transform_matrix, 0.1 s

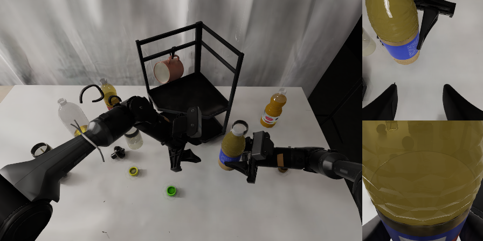R 323 -125 137, 25 88 -39, 96 -27 2, 64. L 289 -13 214, 0 -65 -76, -100 4 -4, 50. Camera 2 1 717, 62 5 -79, 5 -100 -3
right matrix: 0.085 0.963 0.255 0.323 0.385 -0.268 0.883 -0.125 0.919 0.023 -0.394 0.137; gripper: 0.064
left matrix: -0.055 -0.998 0.005 0.289 -0.761 0.039 -0.648 -0.013 0.647 -0.039 -0.762 0.214; gripper: 0.050

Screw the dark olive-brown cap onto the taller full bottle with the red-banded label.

right matrix: 0.149 0.909 0.388 0.336 0.336 -0.416 0.845 -0.162 0.930 0.004 -0.367 0.157; gripper: 0.024
left matrix: -0.014 -0.999 0.038 0.289 -0.789 -0.012 -0.614 0.000 0.614 -0.039 -0.789 0.197; gripper: 0.051
